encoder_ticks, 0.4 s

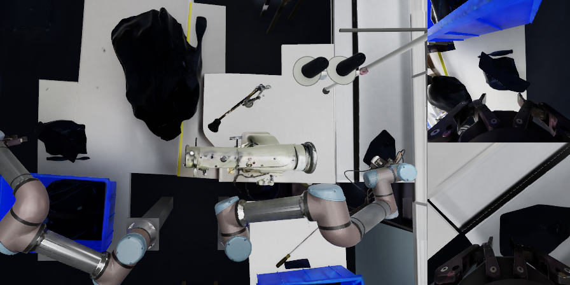R joints 15 -32 65 -132 -92 54, 328 -1002 38, 0 -17 -99, 78 -62 11, 44. L joints 142 -27 46 -95 -119 60, 484 854 82, 26 -47 -84, 13 88 -45, 79. Camera 406 -92 1485, 4 -2 -100, 0 -100 2
2218,1679,2789,548,999,2665,44,3665,1743,2570,969,693,2734,79

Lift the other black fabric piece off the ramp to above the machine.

2217,1687,2785,544,999,2664,44,3665,1743,2570,969,693,2734,80
